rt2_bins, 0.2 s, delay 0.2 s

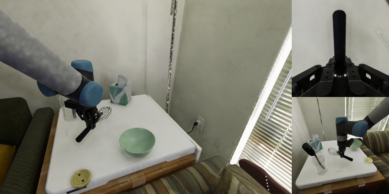R 655 155 54, -1 0 -100, -29 96 0, 15. Camera 323 -347 492, 76 47 -45, 54 -84 5

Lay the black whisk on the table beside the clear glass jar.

0 127 130 122 128 128 127 255
